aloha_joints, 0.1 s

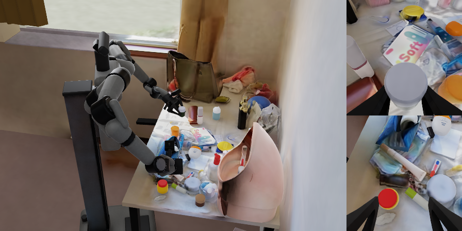R joints -47 99 -82 -103 28 -35 -47, 248 -300 162, 10 70 -70, 99 -12 2, 61. L joints 21 95 -13 -127 50 -15 -13, 379 223 94, 62 -63 -47, -71 -70 -1, 36. Camera 97 -1530 1287, 11 82 -56, 99 -13 0
[0.364, 1.663, -0.221, -2.221, 0.874, -0.262, -0.219, 0.40, -0.829, 1.730, -1.435, -1.801, 0.495, -0.608, -0.822, 0.68]

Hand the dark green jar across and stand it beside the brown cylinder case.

[0.379, 1.632, -0.218, -2.184, 0.868, -0.268, -0.213, 0.28, -0.805, 1.745, -1.449, -1.766, 0.487, -0.659, -0.818, 0.68]
